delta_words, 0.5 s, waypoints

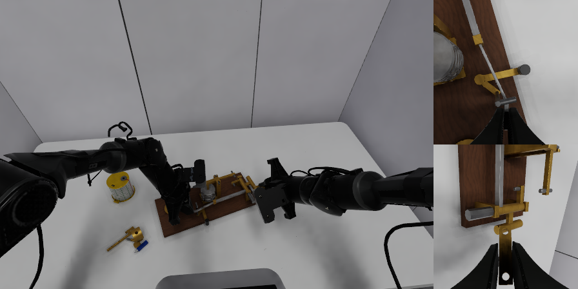R 118 530 398, -37 71 60, -29 -70 65, 10. L -82 575 362, 35 94 -4, 6 -6 -100, 3. Camera 635, -1 69 73, 100 1 0

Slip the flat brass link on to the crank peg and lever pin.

R left 29 up 2 away 14 tipaway 12 ccw 28 tipright 26 close 10 L right 0 tipaway 0 close 3
